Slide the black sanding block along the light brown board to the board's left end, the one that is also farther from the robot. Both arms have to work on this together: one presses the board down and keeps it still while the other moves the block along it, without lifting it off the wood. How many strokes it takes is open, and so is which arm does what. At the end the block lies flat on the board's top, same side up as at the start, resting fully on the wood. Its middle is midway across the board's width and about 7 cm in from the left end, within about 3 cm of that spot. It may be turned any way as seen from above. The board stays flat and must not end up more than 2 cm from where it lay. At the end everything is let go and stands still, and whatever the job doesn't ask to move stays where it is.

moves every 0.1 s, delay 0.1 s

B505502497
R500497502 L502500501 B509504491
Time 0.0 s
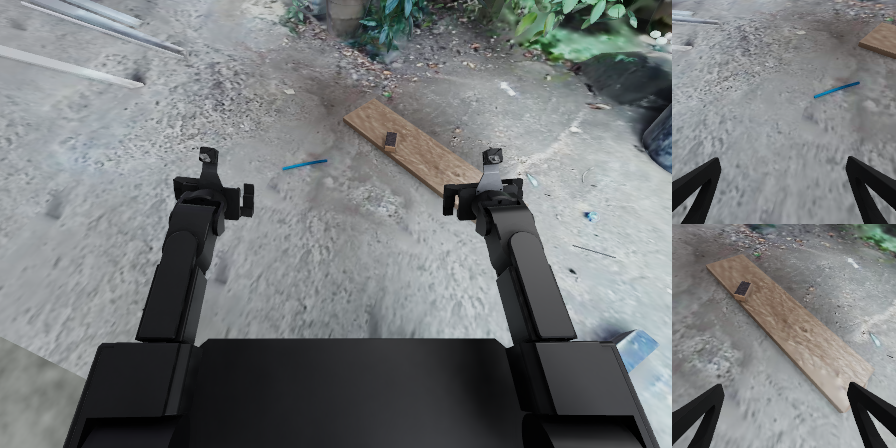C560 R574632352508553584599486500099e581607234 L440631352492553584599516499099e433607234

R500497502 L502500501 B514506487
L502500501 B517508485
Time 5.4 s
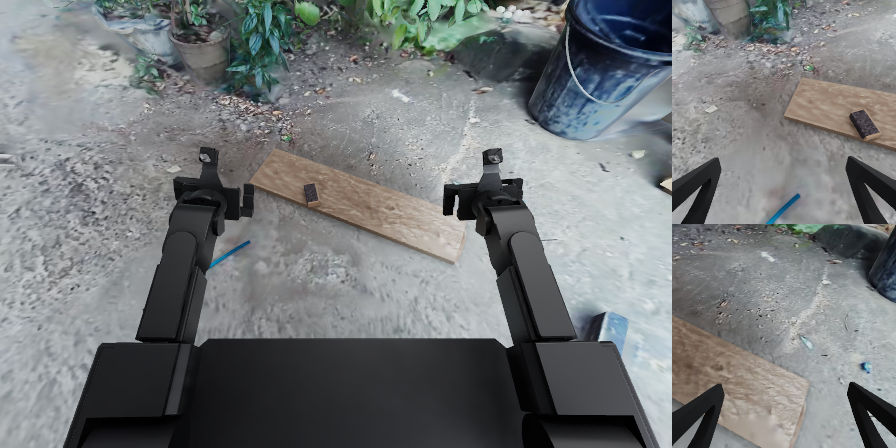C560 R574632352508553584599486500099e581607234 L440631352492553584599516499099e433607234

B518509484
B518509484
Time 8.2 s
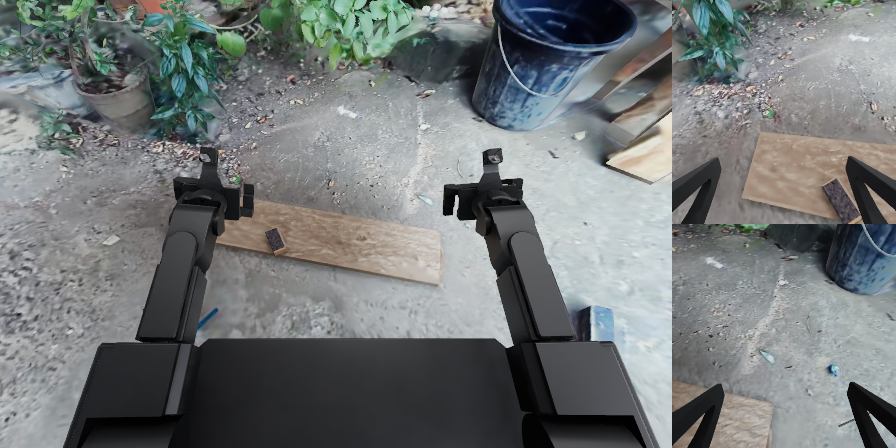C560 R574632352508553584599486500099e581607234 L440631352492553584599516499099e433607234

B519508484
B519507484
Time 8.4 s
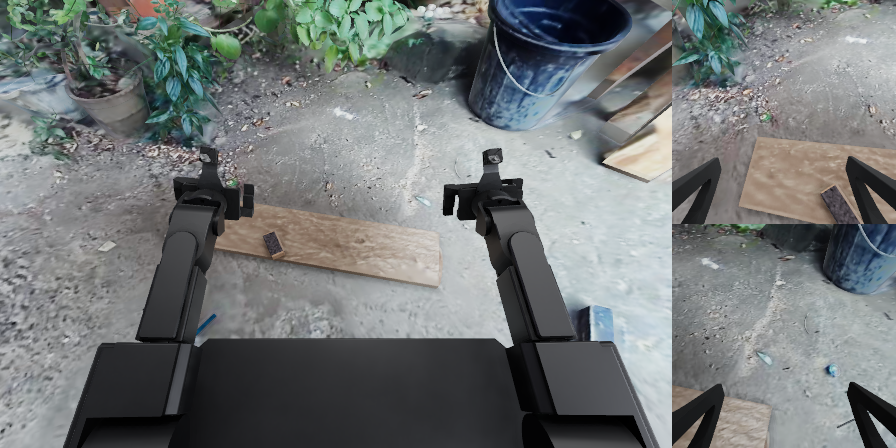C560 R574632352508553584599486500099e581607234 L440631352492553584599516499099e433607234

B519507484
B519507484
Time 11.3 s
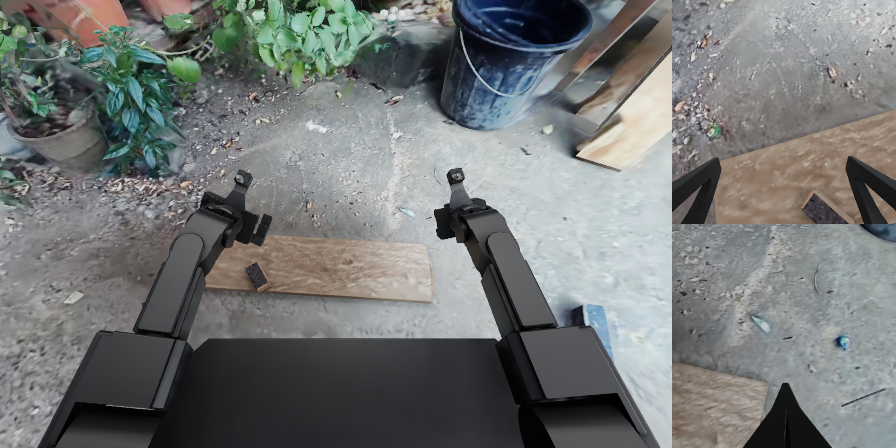C560 R565653346501576564597484517000e581607239 L449650344505576564592522467099e427605237

R483525495490495499500 L504517494492508503500
R480530492487494498500 L506522490489510504500
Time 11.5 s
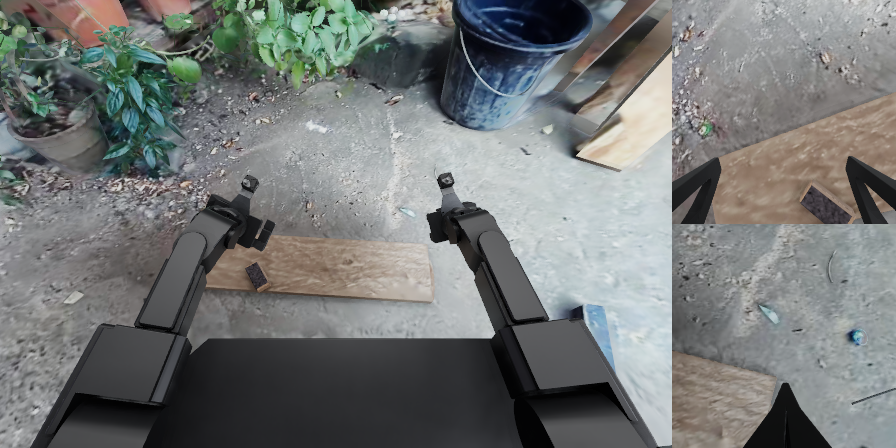C560 R562657345500581559597485521000e580607241 L450654342506580559589522461099e426604239

R484523495490496499500 L501516494491507504500
R483523494490495499500 L502515493491508504500
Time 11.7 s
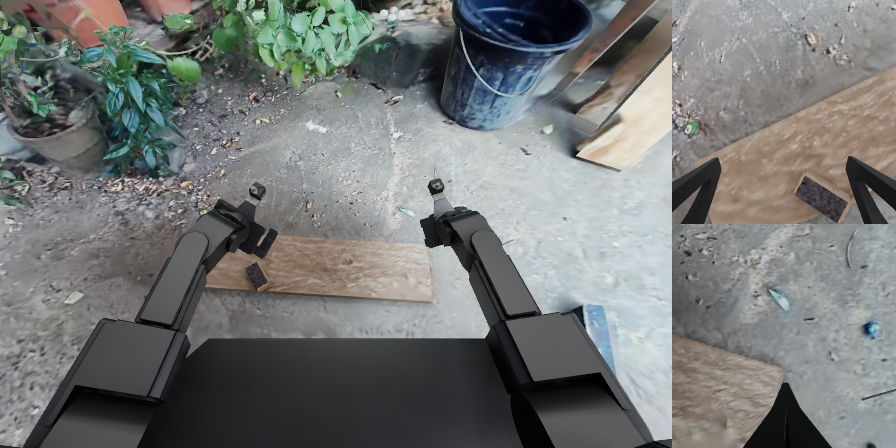C560 R559663343499585552595485526000e580606243 L451658339508585552586521453099e424604241

R483527491487494499500 L503519489489511505500
R486521494490496499500 L500514494492507504500
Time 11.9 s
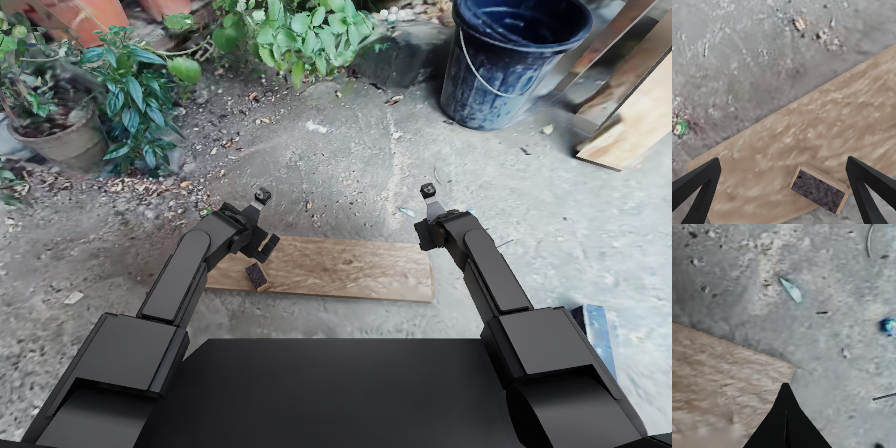C560 R557667341498589546594486530000e579606246 L453662337509589545582520446099e424603243

R485520493490496499500 L499514492491506504500
R484524488487495498500 L500516487488510504500
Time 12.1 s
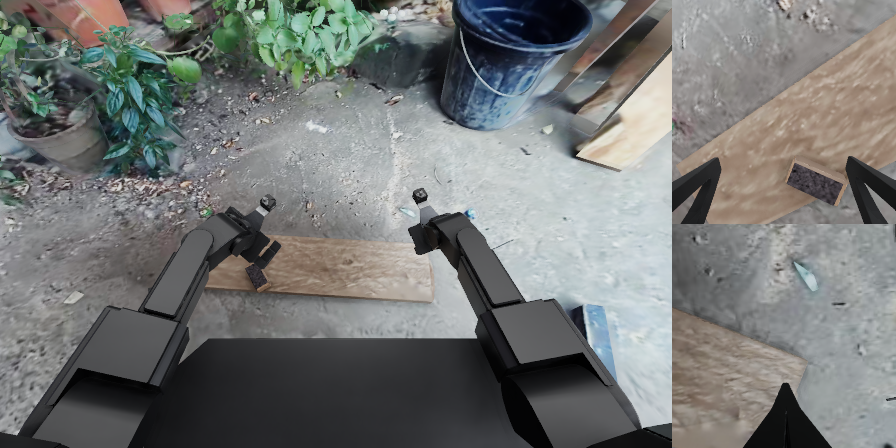C560 R555671340497592539593488534000e578606248 L453665335508592539578518440099e423602245

R483526486485494498500 L499518484487512505500
R483523485485493498500 L495516485488511506500
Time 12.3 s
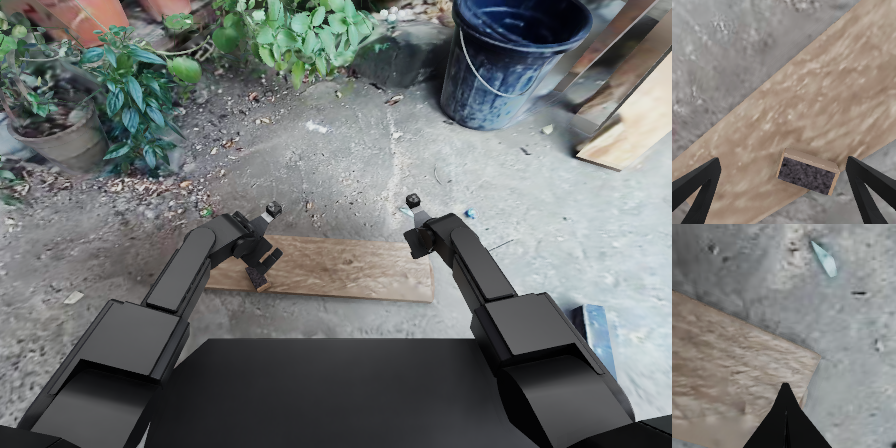C560 R552676337498595531592490538000e576605251 L454669331509595529572514432099e422601247

R490514491490496499500 L496509492492506504500
R493511492492497499500 L496506494493505503500
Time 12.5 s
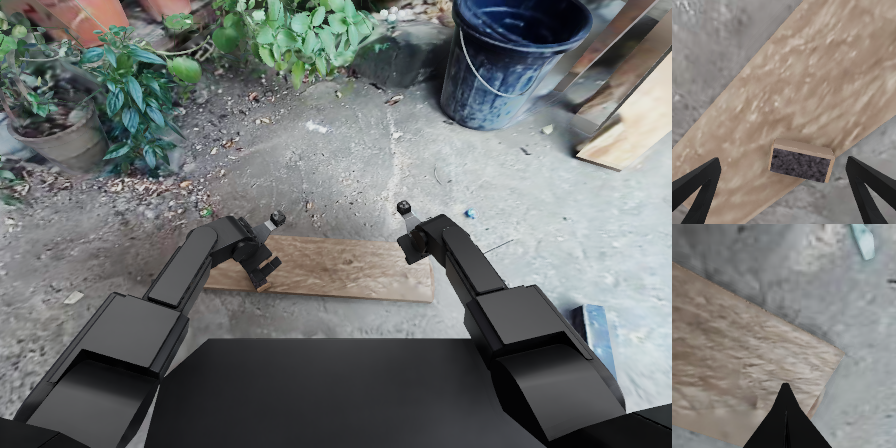C560 R550680334498598521590493543000e575605254 L453672327507598521567511426099e422600249

R493510490492496499500 L497505492492507503500
R491509491492496499500 L496505492493507503500
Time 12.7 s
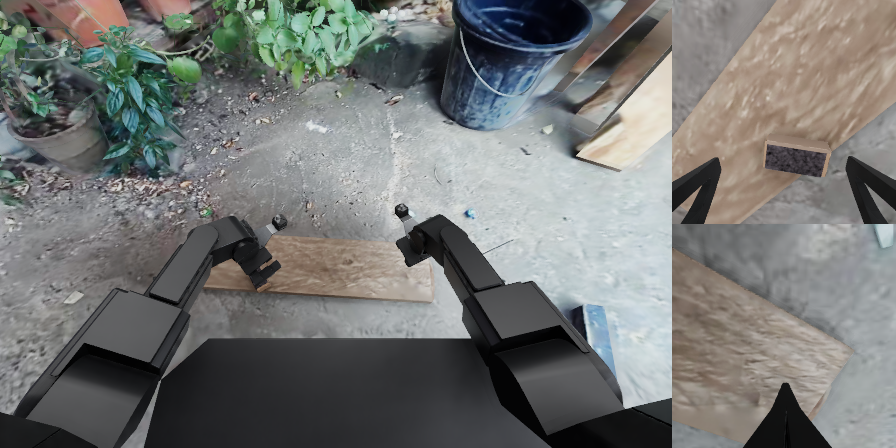C560 R550682332498599516589494545000e575604256 L453674325506599515563508423099e422600251

R492506495494497500500 L495502497496504502500
R493504497495498500500 L495501497496503502500
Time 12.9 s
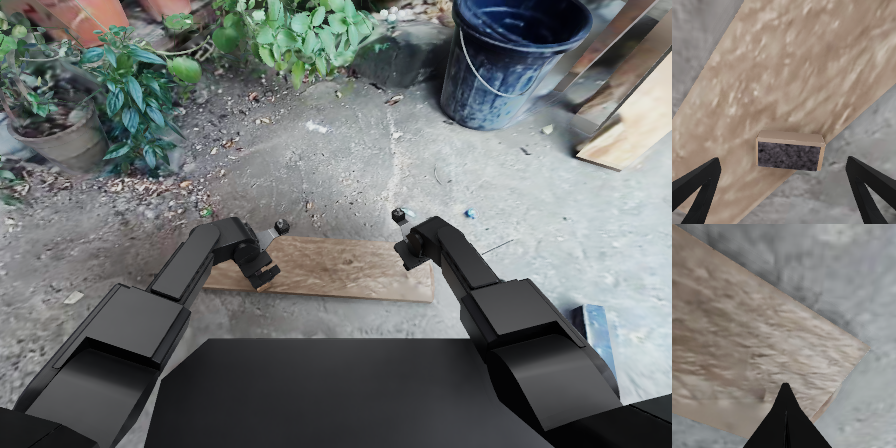C560 R549684330499599511588496547000e574604257 L453675323504599510559506420099e421599252

R495503496495498499500 L496501497496503502500
R493504495495497500500 L496500498496503502500
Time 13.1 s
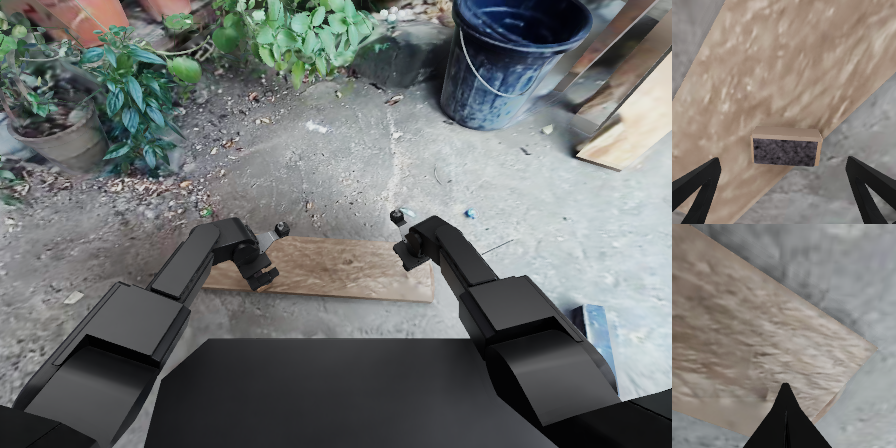C560 R548684329499600508588497548000e574603258 L453676322503600507557504418099e421599253

R493504495495497500500 L496500497496504502500
R495502498497499500500 L496499501498503501500
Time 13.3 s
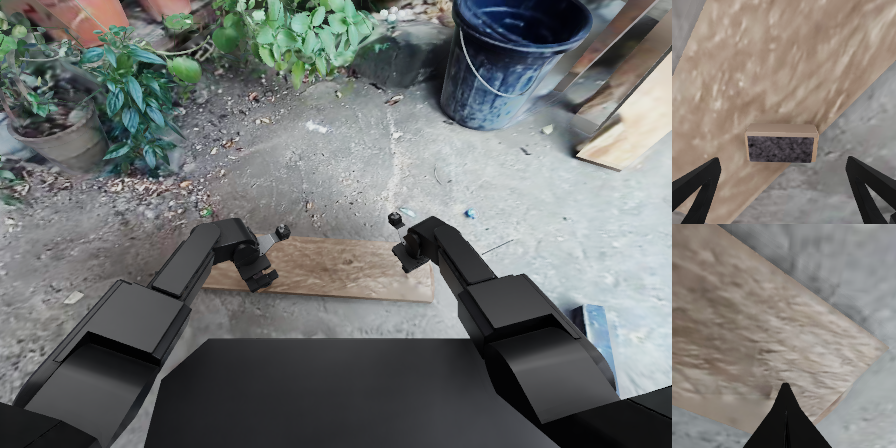C560 R548685327499600504587498550000e573603259 L452676320502600504555502417099e421599254

R495501499497499500500 L496499501498502501500
R494501497496498500500 L496499499498502502500
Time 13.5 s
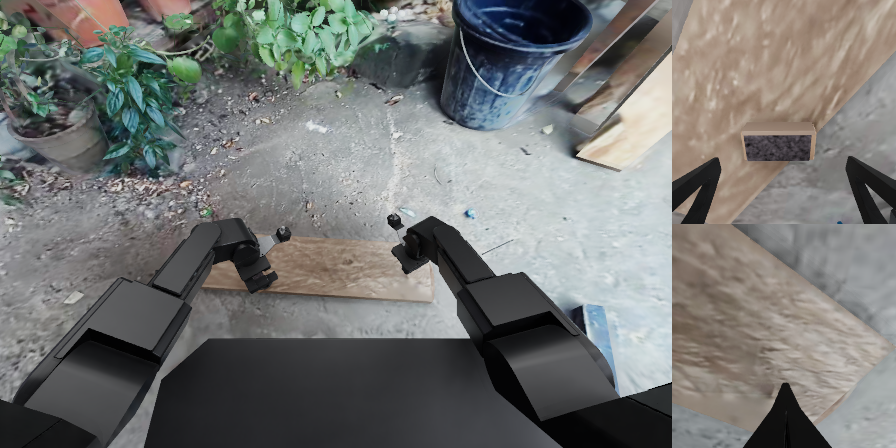C560 R548686327500600502586499551000e573603260 L452677319502600502554501416099e421598255

R494500499 L497499501
R494500501 L498498502
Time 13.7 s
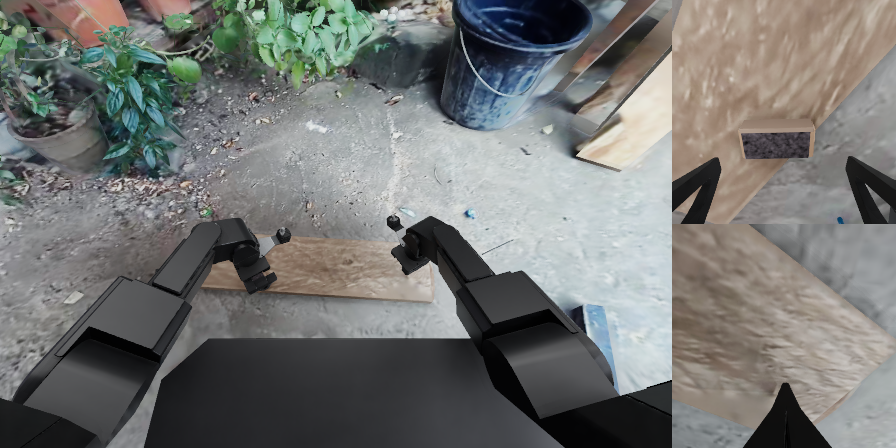C560 R548686326500600500586500551000e573603260 L452677319501600500553500415099e421598255

R495500501 L498498503
R495499502 L498498503
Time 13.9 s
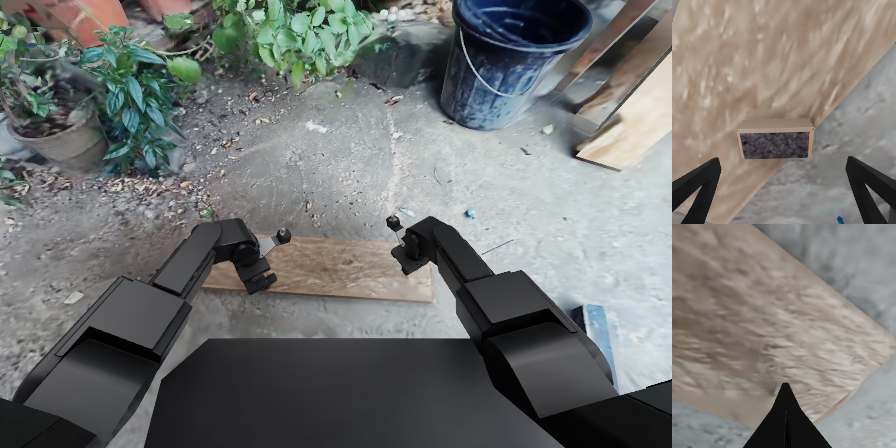C560 R548686326500600500586500551000e573603260 L452677319500600500552500415099e421598255

R495499502 L498498503
R494499503 L498498503
R496499502 L498498503
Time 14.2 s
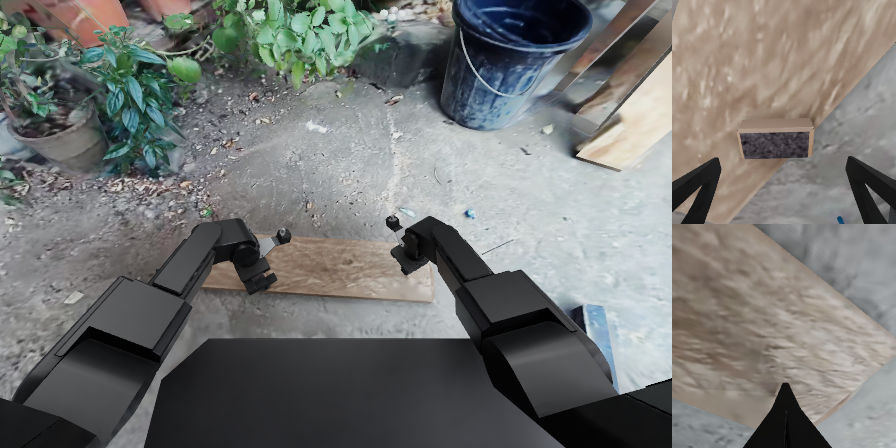C560 R547686326500600499586500552000e573602261 L452677319500600500552500415099e421598255

R498499500 L498498502
R500500500 L500499501
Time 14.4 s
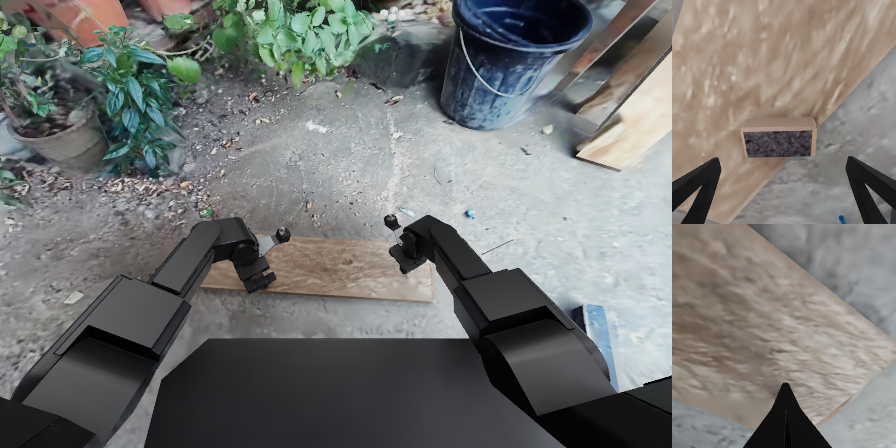C560 R546686326500600500586500552000e572602261 L451676319500600501552501415099e421598255

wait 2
R500502500 L499501501
R500504500 L498503500499499499500
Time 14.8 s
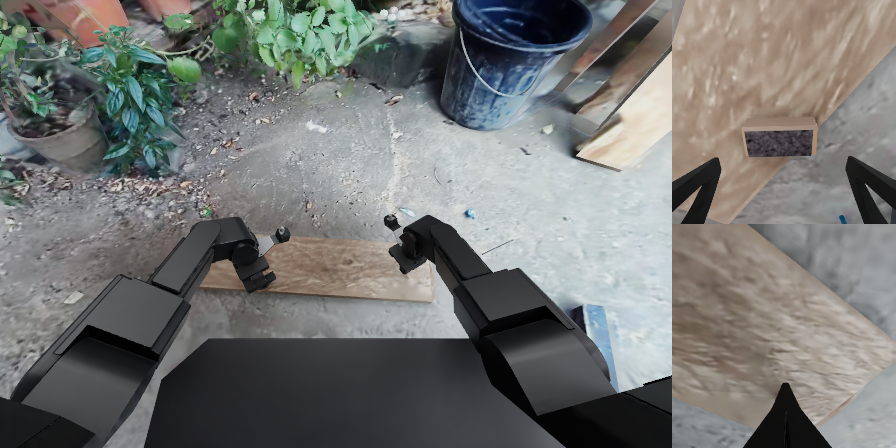C560 R546686326500600499586501552000e572602261 L451676319500600501552500415099e421598256

R500505500 L497506500
R500506500 L496507500499498500500
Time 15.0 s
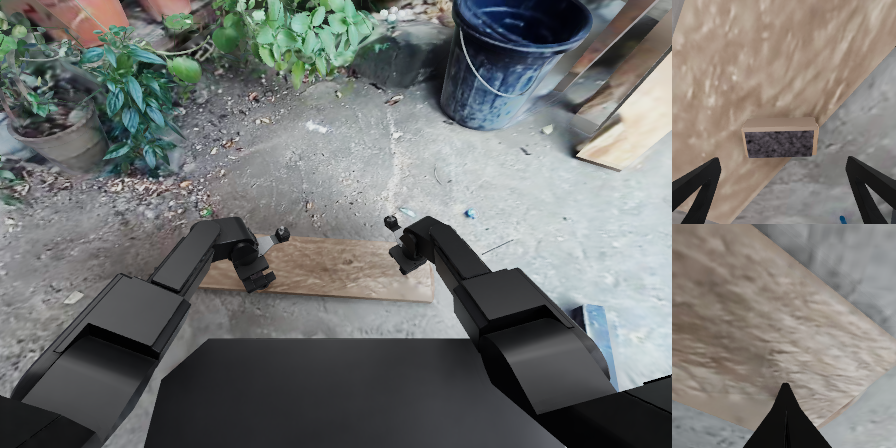C560 R546687326500600499586501552000e572602262 L451677319501600500553500415099e421598256

R499504500 L496505499
R500505500 L497505499500498500500
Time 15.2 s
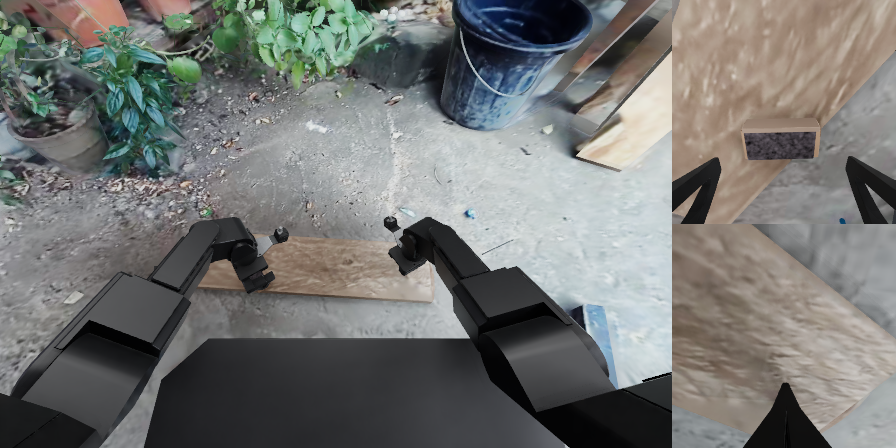C560 R546688326499600499586501552000e572602262 L450678319501600499553499416099e421597257

R500505501 L497507500
R500504500 L496506498
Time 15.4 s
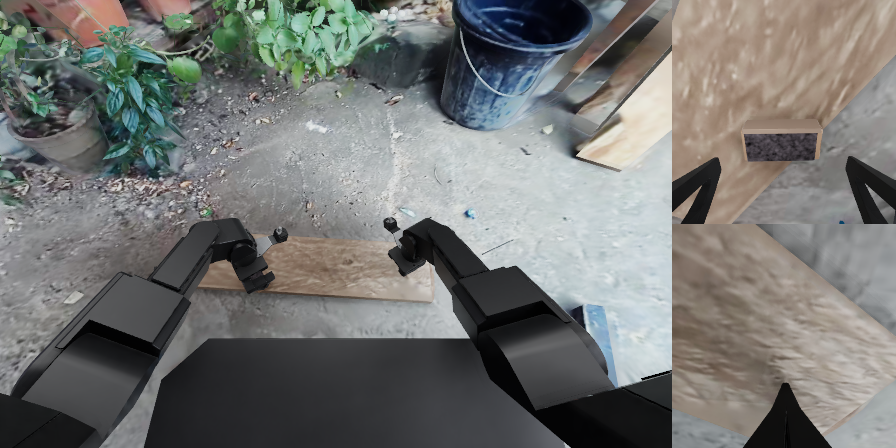C560 R546689326499600499586502552000e572602263 L450679320502600500555498416099e421597257

R500503500 L497504499
R500504500 L499504500
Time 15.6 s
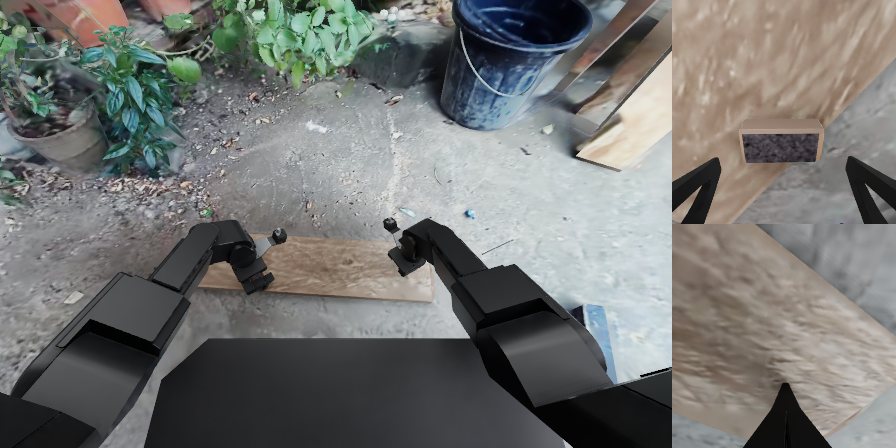C560 R546689326499600499586502552000e572601264 L450680319502600499555498417099e421597257

R500500500 L500500500500500500500
L500500500
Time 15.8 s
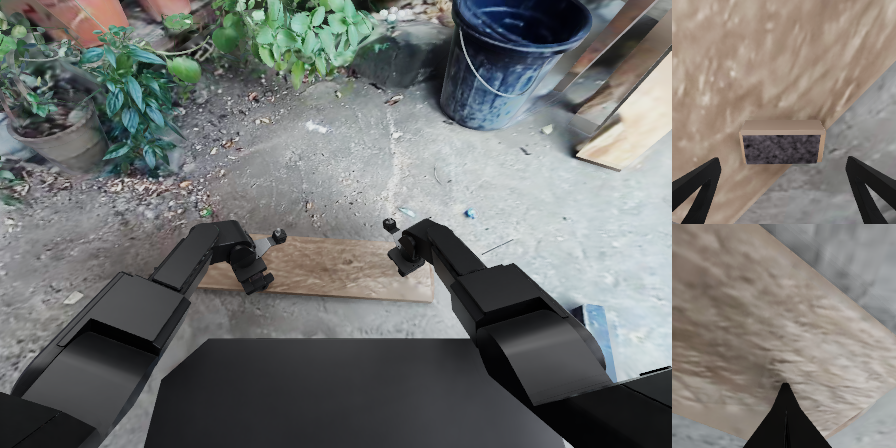C560 R546690326499600498585502552000e571601264 L449680319502600499555498417099e421597257

hold
hold
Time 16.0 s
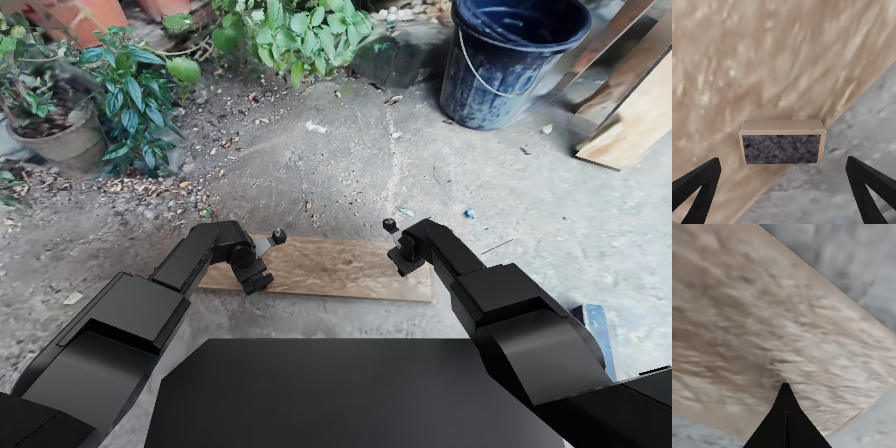C560 R546690326499600498585502552000e571601264 L449680319502600499555498417099e421597257

R501501500 L500502501
R501503499 L500505501
R500503500 L500506500
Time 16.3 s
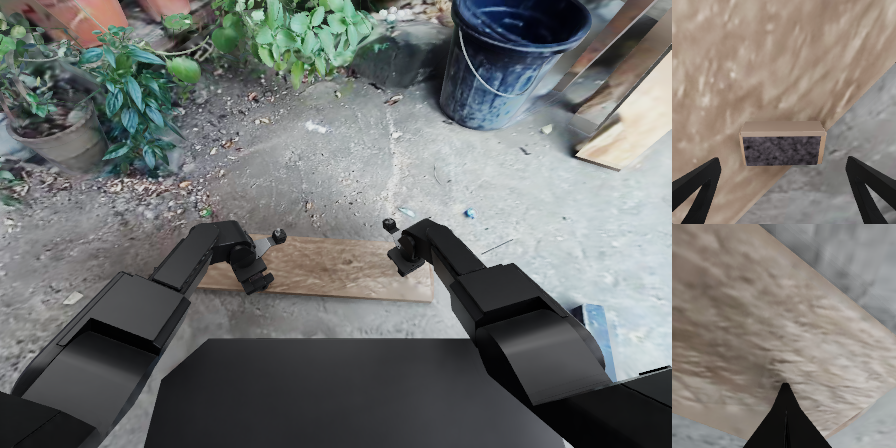C560 R546690326499600498585502552000e571601264 L449681319503600500555498417099e421597257

R501503500 L500506499
R501503500 L501505499
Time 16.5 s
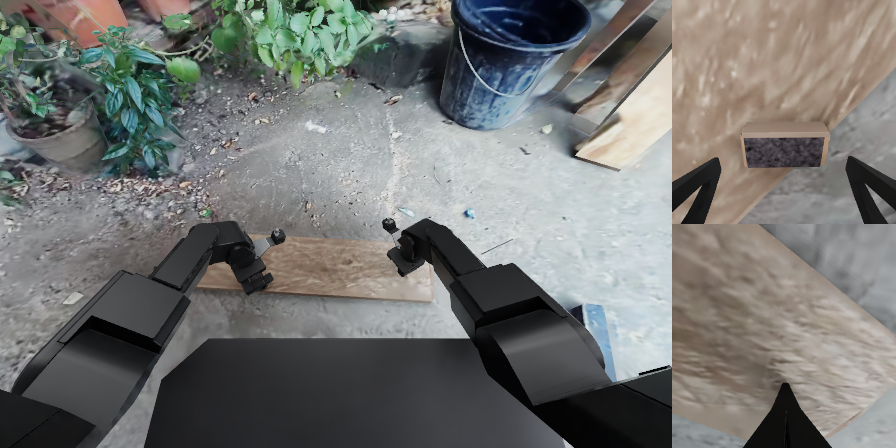C560 R546690326499600499585502552000e571601264 L449682319503600500556498417099e421597258

R502503500 L502502500
R502503499 L503501500
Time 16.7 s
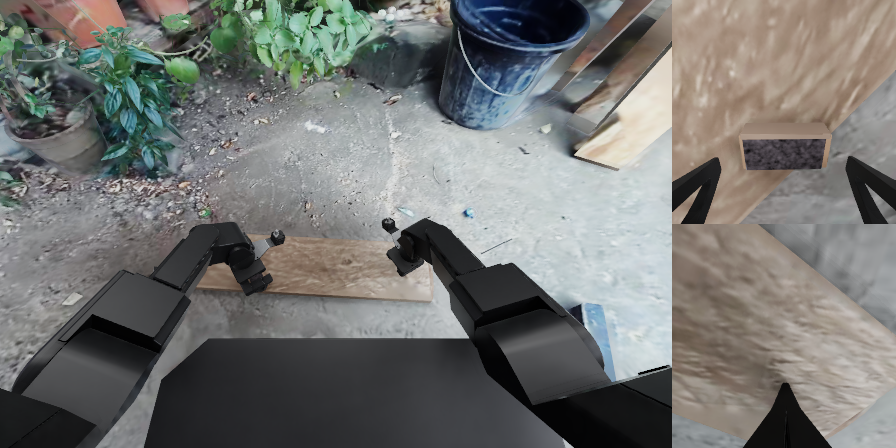C560 R545690326499600499585502552000e571601264 L448682319503600499556498417099e421597258

R503503499 L504501500
R503503499 L504501500
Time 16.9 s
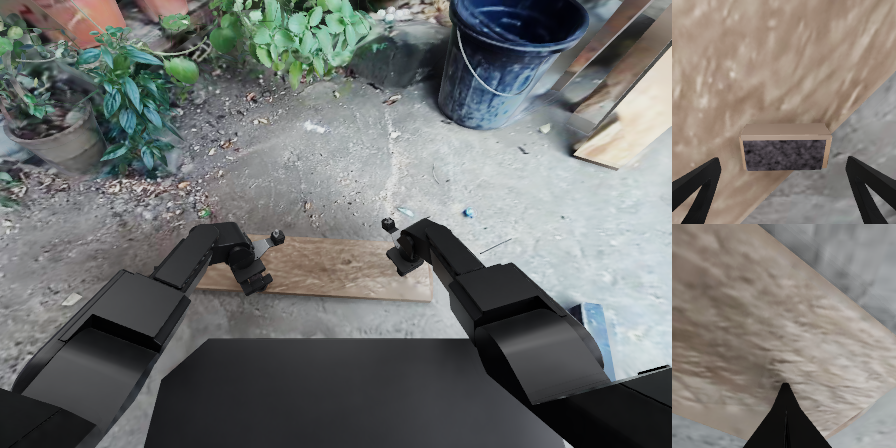C560 R545690326499600499585502552000e571601264 L448682319503600499556498417099e421597258

R503503499 L503501500
R503503499 L504501500
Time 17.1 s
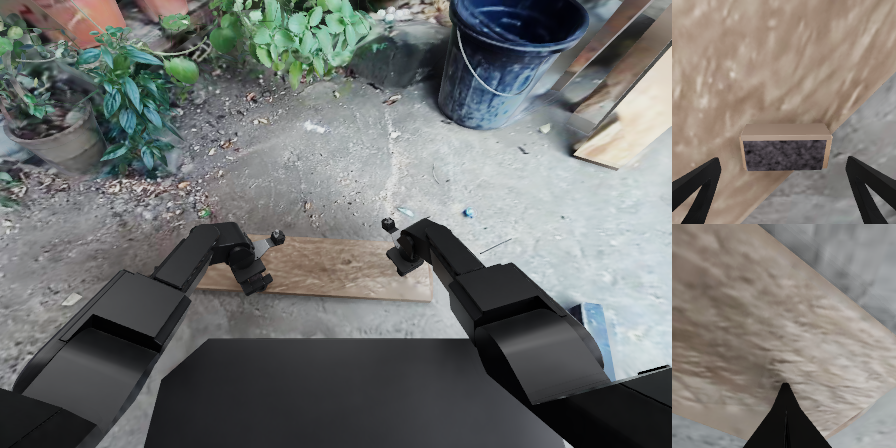C560 R545690326499600499585502552000e571601264 L449682319502600499555498417099e421597258

R503503499 L502500500
R503503499
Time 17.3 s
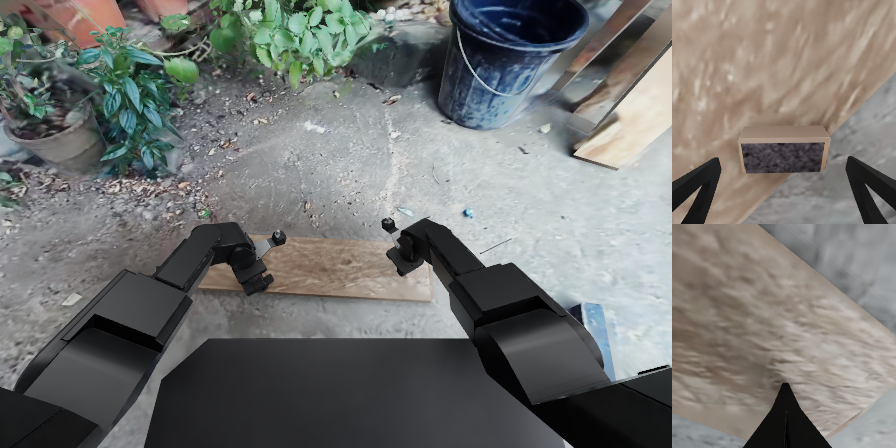C560 R545690326499600499585502552000e571601264 L449682319502600499555498417099e421597258

R503503499
R503503499
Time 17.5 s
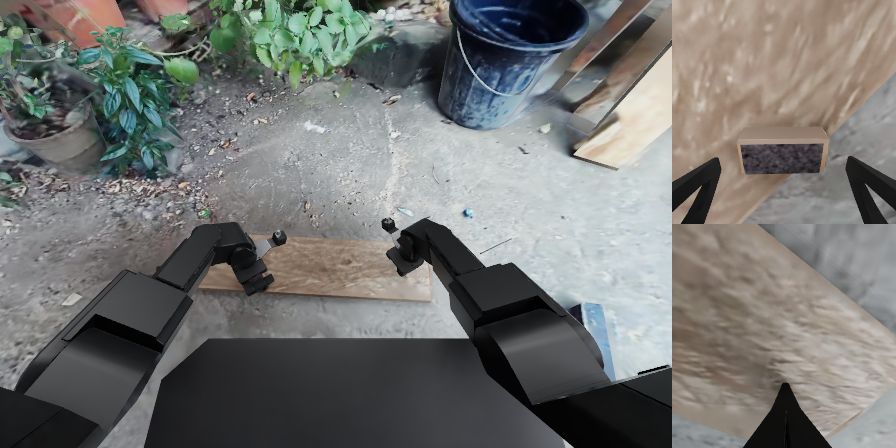C560 R545690326499600499585502552000e571601264 L449682319502600499555498417099e421597258

R503503499 L499505499501500501500
R503503499 L498510499501499502500
R503503499 L499514496499499501493
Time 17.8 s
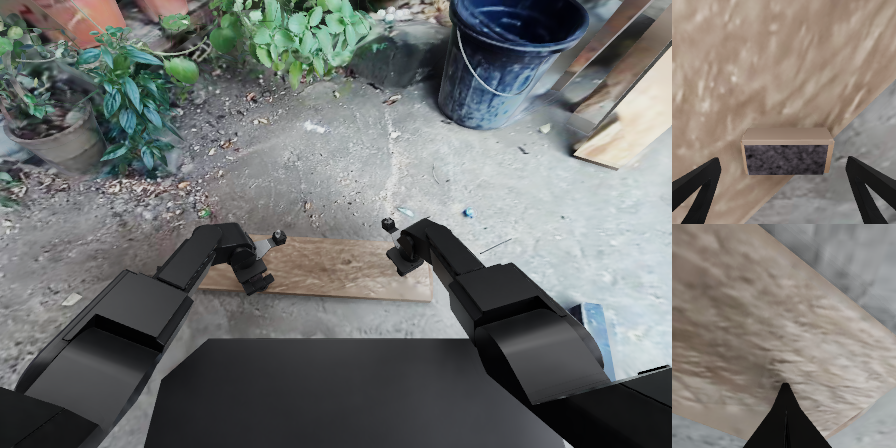C560 R545690326499600499585502552000e571601264 L449683320501600501555500417099e422597258

R503503499 L499515497499499500493
R503503499 L498511499499499501478
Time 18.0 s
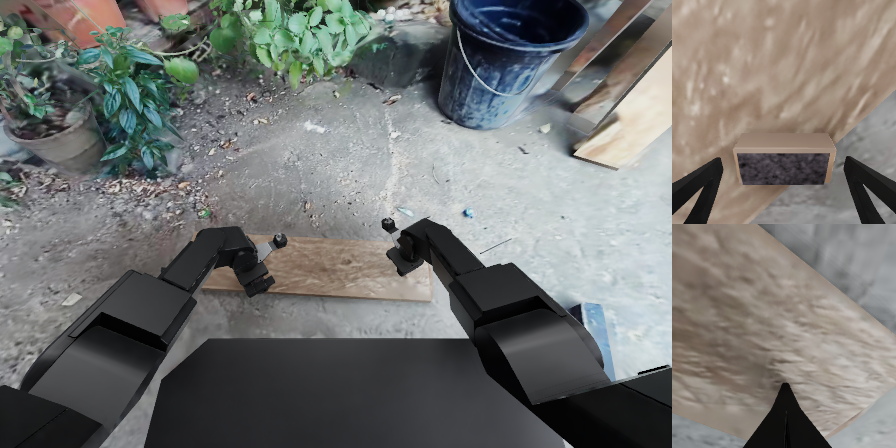C560 R545690326499600499585502552000e571601264 L449686319501600501556500417094e423597259

R503503499 L498507498499499501482
R503503499 L500504498499500500489
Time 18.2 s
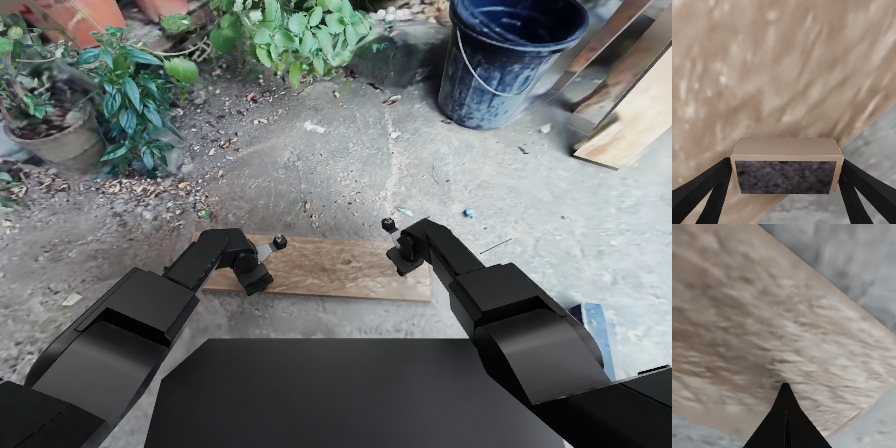C560 R545690326499600499585502552000e571601264 L448688319500600501556500417077e423597260

R503503499 L500502498
R503503499
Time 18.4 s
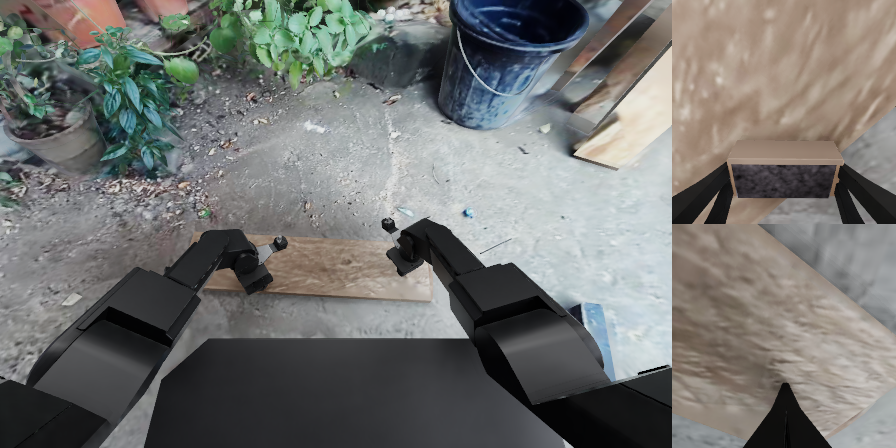C560 R545690326499600499585502552000e571601264 L448689319500600500557500418072e424597261

R503503499
R503503499
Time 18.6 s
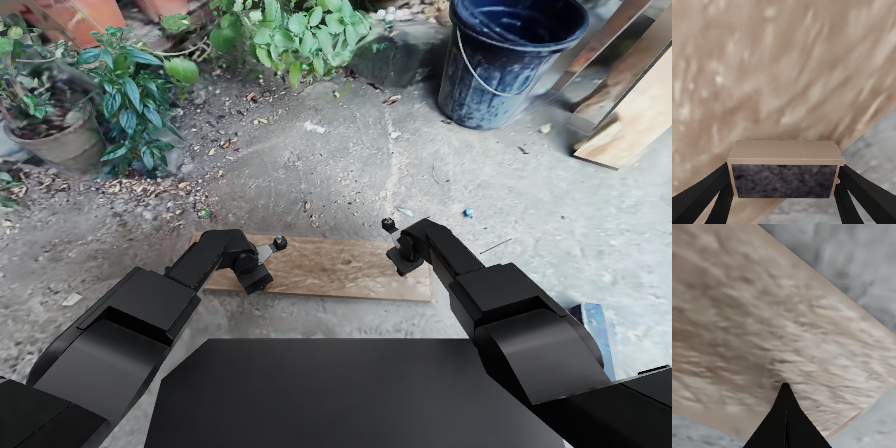C560 R545690326499600499585502552000e571601264 L448689319500600500557500418072e424597261

R503503499 L500500500500491500500
R503503499 L500500500500482500500
R503503499 L504501497500478497500
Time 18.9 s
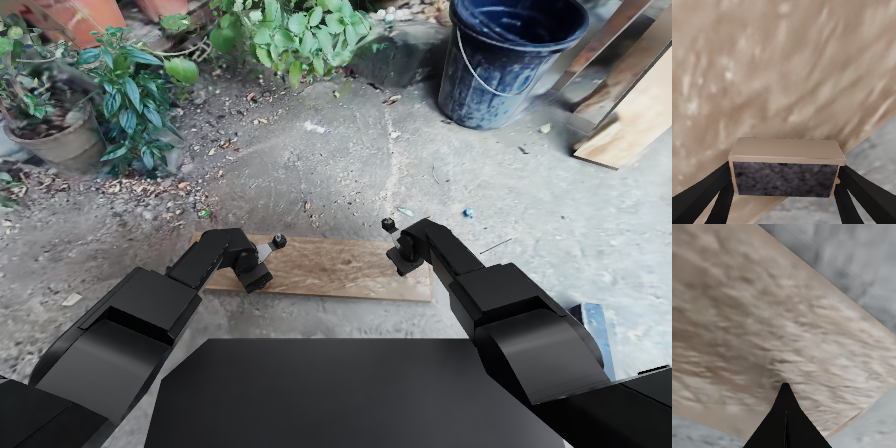C560 R545690326499600499585502552000e571601264 L447688321498600501562502422072e424597260

R503503499 L504504491499479497500
R503503499 L500505491499480498500
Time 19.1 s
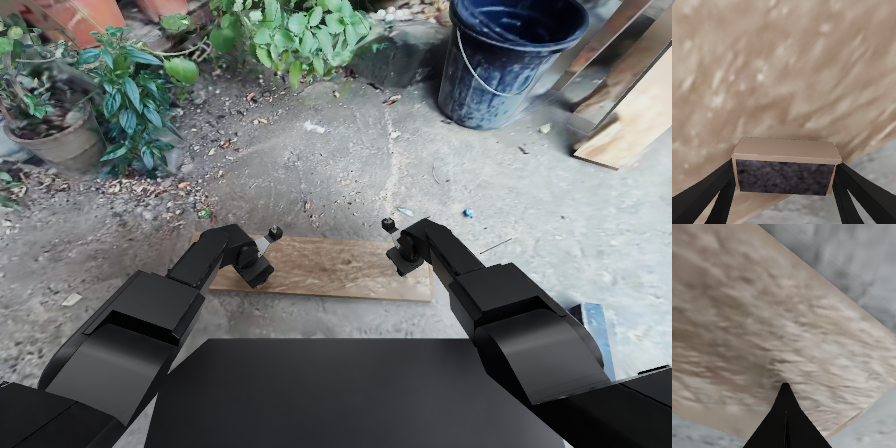C560 R545690326499600499585502552000e571601264 L447688322498600501574502433072e426599259

R503503499 L498503494500481497500
R503503499 L489503497500483497500
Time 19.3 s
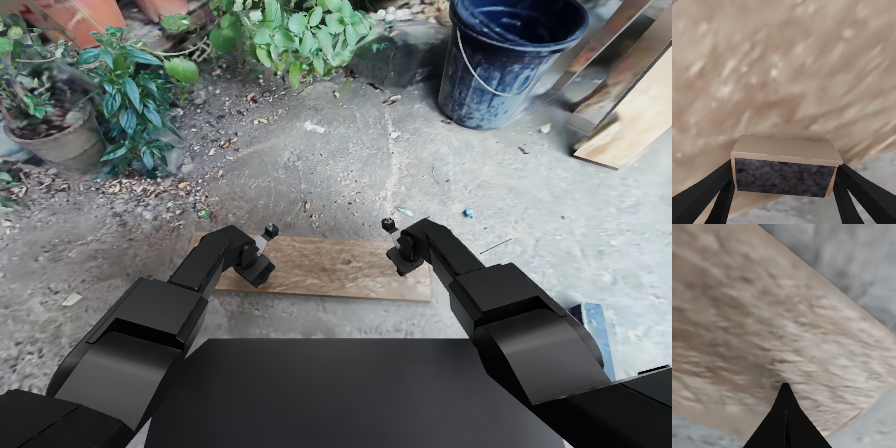C560 R545690326499600499585502552000e571601264 L447688322499600501582502443072e428600257

R503503499 L481503500500485498500
R503503499 L473502504500489498500
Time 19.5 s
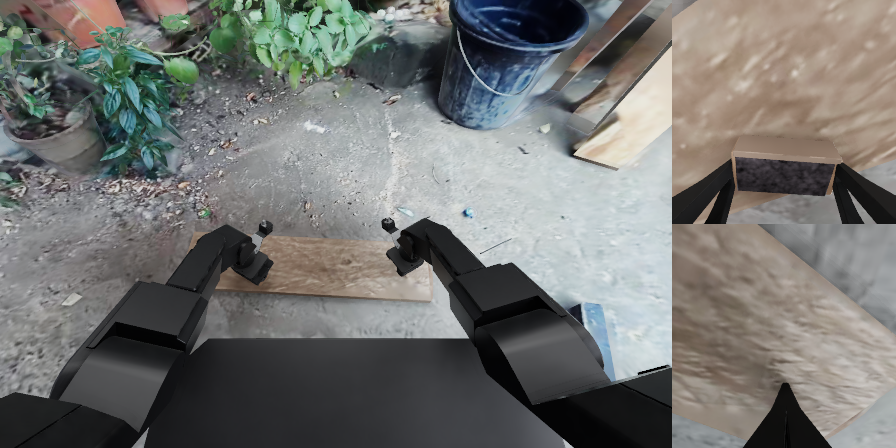C560 R545690326499600499585502552000e571601264 L445688323500600502588501452072e428601256

R503503499 L469503505500493498500
R503503499 L460499512501495500500
